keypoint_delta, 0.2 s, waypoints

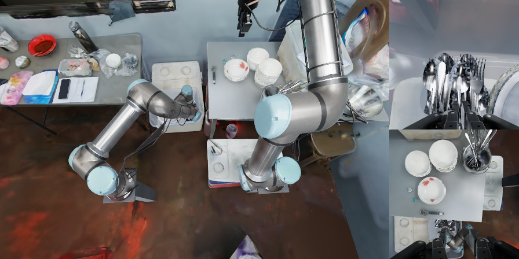R 191 609 703, 0 100 -1, 6 -1 -100, 40. L -58 1435 755, 0 100 0, -98 0 -18, 9. Camera 1076, -1 92 38, 100 1 0

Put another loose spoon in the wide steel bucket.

R500500500499500505500500496 L501503501496500499505500500
